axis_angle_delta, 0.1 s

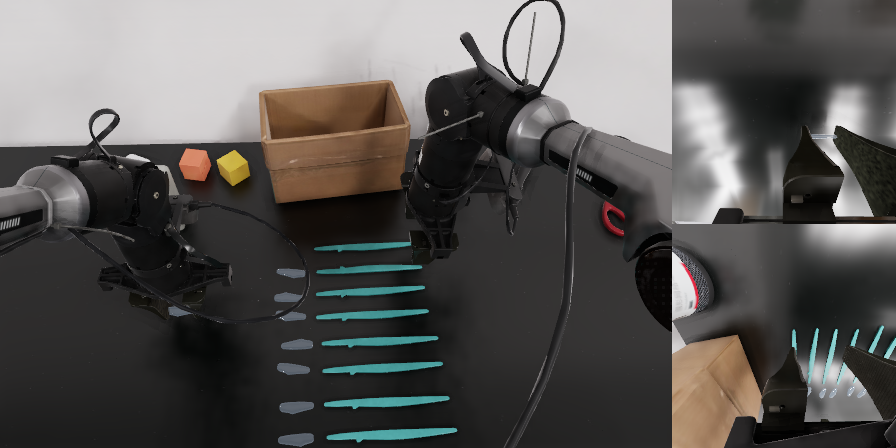R 407 -77 65, 3 9 -100, -100 -5 -4, 62. L 329 223 27, -1 0 -100, 4 -100 0, 34. Camera 22 29 593, 61 0 -79, -1 -100 -1

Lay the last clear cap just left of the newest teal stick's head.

right position: -1.9 -3.9 0.5; rotation: -0.90 -0.02 0.44 1.2; gripper: 10.0
left position: 0.4 -0.1 1.5; rotation: 0.00 -0.08 -1.00 12.4; gripper: 2.7
